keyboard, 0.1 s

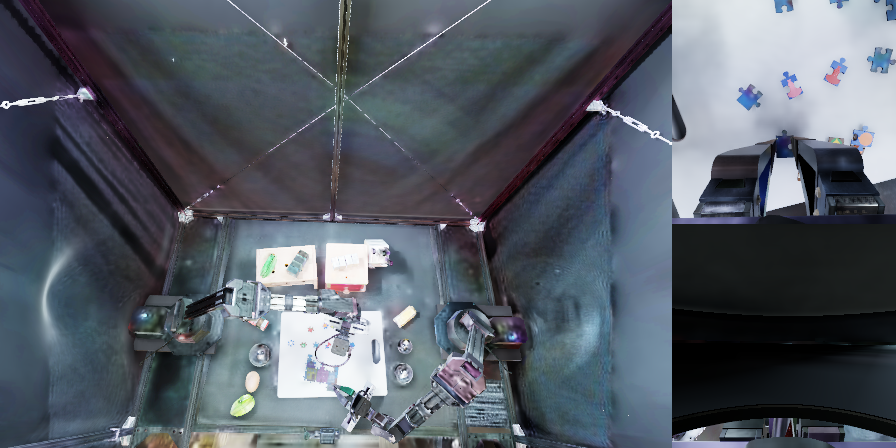R 43 1232 16, -77 35 54, -58 1 -82, 0. L 78 1218 195, -2 99 -16, -96 2 27, 10. Camera 1252, 3 90 44, 100 -4 0

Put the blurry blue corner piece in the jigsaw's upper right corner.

L> a4 r1 s22 q2 x5
